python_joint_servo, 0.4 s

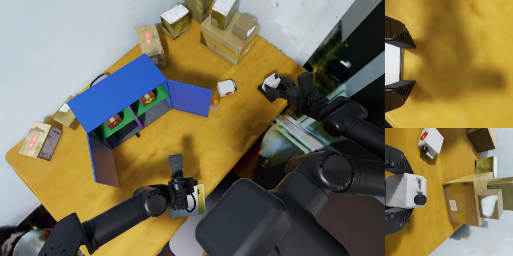R joints 78 -34 -47 -120 -61 3 4, 262 -589 77, 81 -16 -57, -20 -98 -1, 58. L joints -90 27 -120 -125 136 18 61, 252 -14 15, 13 -11 -99, -65 -76 0, 61. Camera 163 26 1028, 21 -22 -95, -73 -69 0
right.servo_j([1.363, -0.601, -0.812, -2.087, -1.072, 0.056, 0.070])
right.gripper.move(0.058)
left.servo_j([-1.565, 0.479, -2.094, -2.190, 2.372, 0.319, 1.066])
left.gripper.move(0.061)

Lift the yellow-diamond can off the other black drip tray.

right.servo_j([1.167, -0.727, -0.689, -2.432, -1.298, 0.379, -0.704])
right.gripper.move(0.028)
left.servo_j([-1.566, 0.535, -2.128, -2.290, 2.321, 0.310, 1.087])
left.gripper.move(0.060)
